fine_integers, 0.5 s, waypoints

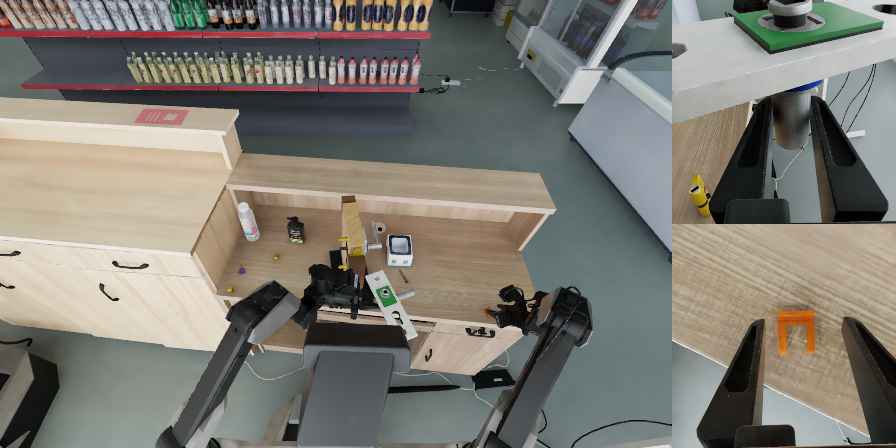R 405 -523 38, 65 25 -72, 37 -93 1, 42. L 320 -108 255, -11 -99 2, -99 11 -1, 20. Camera -59 5 1013, 65 1 -76, 1 -100 0
40455,-52297,3833,-27473,-5352,-11161,4226,31960,-10835,25463,11134,-12518,11440,1966

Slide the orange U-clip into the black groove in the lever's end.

41678,-51406,1189,-27391,-5351,-11200,4120,31964,-10839,25460,11145,-12520,11427,0
